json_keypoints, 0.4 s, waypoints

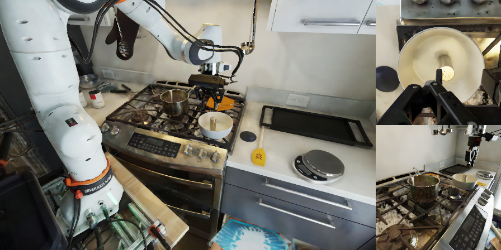R 542 -74 209, 1 -2 -100, -33 94 -3, 54. Camera -65 -522 661, 57 56 -60, 68 -73 -3
{"arm": {"points": [541.5, -70.6, 328.7, 554.6, -108.5, 209.6, 529.7, -38.5, 207.8]}}

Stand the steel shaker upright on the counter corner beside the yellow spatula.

{"arm": {"points": [568.4, -82.5, 316.9, 580.8, -117.4, 196.8, 554.6, -47.6, 197.0]}}
